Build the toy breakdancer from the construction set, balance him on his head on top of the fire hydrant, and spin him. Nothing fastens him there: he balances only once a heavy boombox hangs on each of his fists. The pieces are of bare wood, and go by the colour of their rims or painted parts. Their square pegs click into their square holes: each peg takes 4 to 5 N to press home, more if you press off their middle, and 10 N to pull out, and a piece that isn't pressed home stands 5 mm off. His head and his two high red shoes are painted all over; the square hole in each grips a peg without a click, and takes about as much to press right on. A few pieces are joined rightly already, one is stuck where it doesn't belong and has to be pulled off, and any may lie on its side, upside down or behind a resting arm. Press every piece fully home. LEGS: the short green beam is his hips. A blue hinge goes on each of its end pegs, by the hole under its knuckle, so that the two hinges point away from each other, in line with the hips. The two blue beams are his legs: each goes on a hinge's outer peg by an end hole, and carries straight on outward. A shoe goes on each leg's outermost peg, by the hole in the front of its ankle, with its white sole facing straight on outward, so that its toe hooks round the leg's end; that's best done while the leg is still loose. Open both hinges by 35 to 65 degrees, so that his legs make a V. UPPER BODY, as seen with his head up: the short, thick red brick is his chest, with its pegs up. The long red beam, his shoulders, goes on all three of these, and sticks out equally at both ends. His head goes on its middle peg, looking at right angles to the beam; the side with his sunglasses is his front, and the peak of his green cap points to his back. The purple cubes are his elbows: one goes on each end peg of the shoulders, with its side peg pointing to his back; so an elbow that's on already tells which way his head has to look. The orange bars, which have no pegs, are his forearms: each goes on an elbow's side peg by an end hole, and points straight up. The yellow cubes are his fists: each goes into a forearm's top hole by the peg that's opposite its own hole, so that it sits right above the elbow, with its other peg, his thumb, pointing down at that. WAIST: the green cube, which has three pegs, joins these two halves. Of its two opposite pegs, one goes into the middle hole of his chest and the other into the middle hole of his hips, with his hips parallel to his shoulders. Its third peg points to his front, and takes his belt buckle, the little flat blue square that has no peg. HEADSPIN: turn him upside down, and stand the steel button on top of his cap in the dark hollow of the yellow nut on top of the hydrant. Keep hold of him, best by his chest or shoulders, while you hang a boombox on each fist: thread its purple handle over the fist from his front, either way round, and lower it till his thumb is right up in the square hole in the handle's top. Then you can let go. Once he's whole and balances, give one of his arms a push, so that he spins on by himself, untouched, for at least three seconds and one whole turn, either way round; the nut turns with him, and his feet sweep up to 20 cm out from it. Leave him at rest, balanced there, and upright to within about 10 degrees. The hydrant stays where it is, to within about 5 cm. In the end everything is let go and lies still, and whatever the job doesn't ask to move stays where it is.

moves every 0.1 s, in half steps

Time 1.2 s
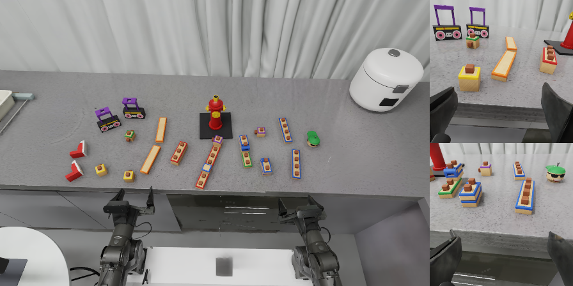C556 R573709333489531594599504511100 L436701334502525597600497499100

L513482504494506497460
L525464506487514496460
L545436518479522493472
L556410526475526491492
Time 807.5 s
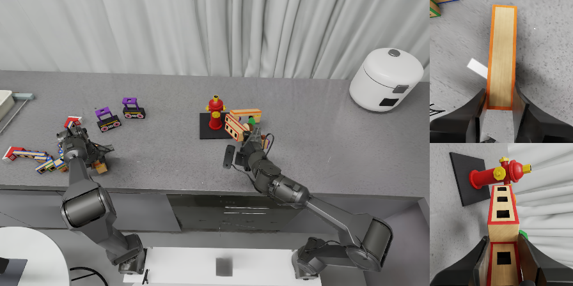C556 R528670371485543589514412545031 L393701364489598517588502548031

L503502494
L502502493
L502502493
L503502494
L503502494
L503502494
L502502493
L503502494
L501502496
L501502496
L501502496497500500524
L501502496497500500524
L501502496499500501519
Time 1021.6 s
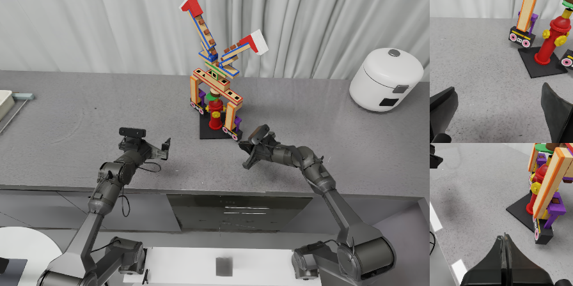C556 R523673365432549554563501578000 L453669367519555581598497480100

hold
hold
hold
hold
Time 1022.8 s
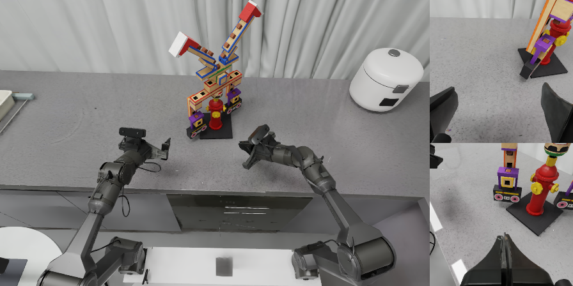C556 R523673365432549554563501578000 L453669367519555581598497480100

hold
hold
hold
hold
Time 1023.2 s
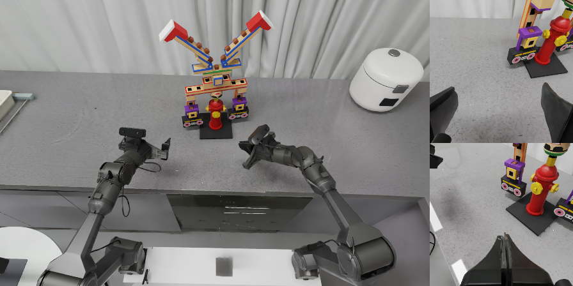C556 R523673365432549554563501578000 L453669367519555581598497480100

hold
hold
hold
hold
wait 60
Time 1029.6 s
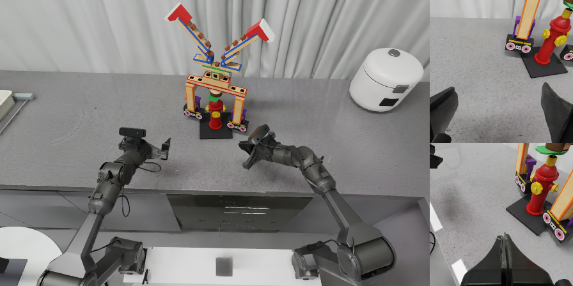C556 R523673365432549554563501578000 L453669367519555581598497480100

hold
hold
hold
hold
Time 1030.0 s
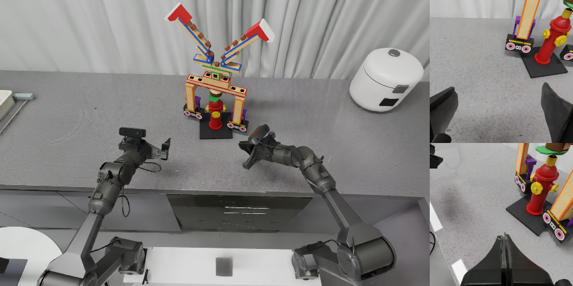C556 R523673365432549554563501578000 L453669367519555581598497480100

hold
hold
hold
hold
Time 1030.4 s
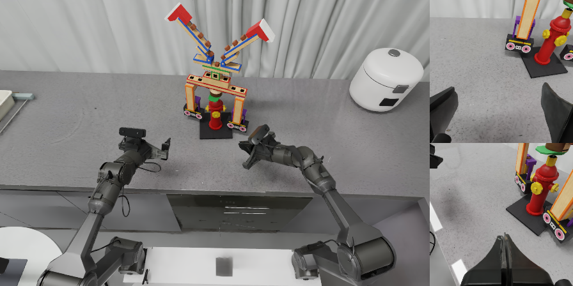C556 R523673365432549554563501578000 L453669367519555581598497480100

hold
hold
hold
hold
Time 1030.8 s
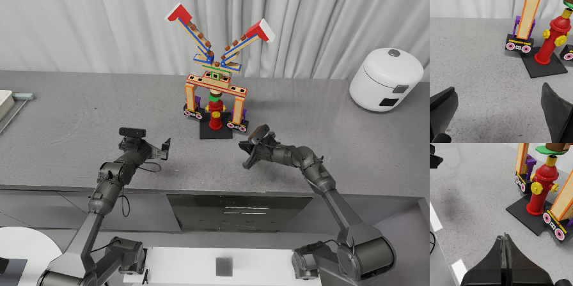C556 R523673365432549554563501578000 L453669367519555581598497480100

hold
hold
hold
hold
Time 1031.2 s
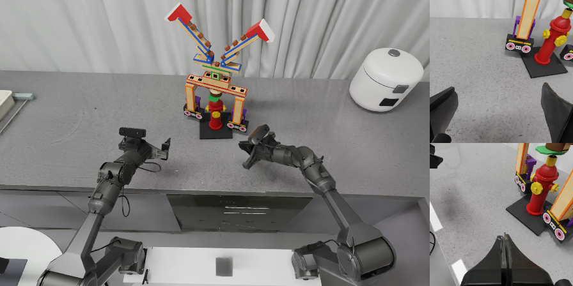C556 R523673365432549554563501578000 L453669367519555581598497480100

hold
hold
hold
hold
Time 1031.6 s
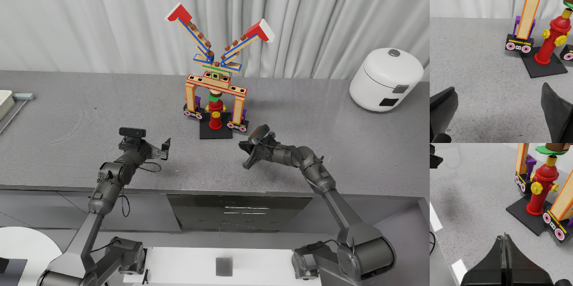C556 R523673365432549554563501578000 L453669367519555581598497480100

hold
hold
hold
hold
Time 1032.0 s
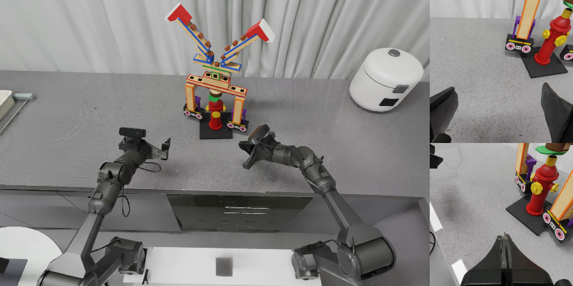C556 R523673365432549554563501578000 L453669367519555581598497480100

hold
hold
hold
hold
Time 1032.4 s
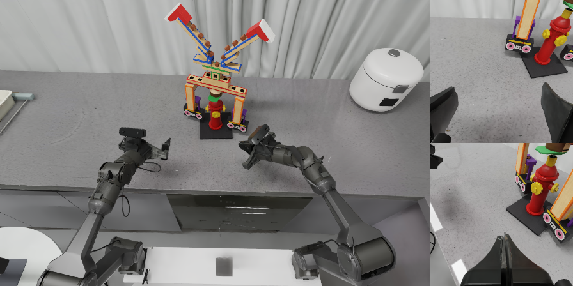C556 R523673365432549554563501578000 L453669367519555581598497480100

hold
hold
hold
hold
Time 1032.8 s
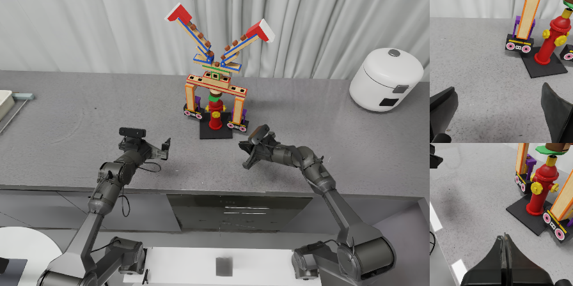C556 R523673365432549554563501578000 L453669367519555581598497480100

hold
hold
hold
hold
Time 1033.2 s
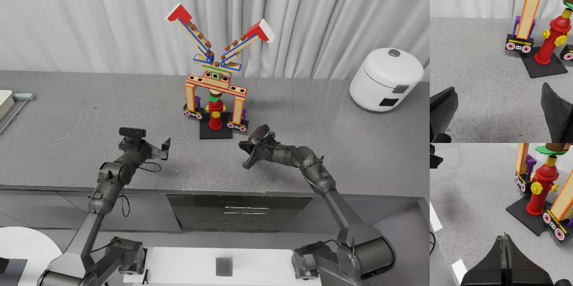C556 R523673365432549554563501578000 L453669367519555581598497480100

hold
hold
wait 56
R500500500500500500540
R500500500500500500540
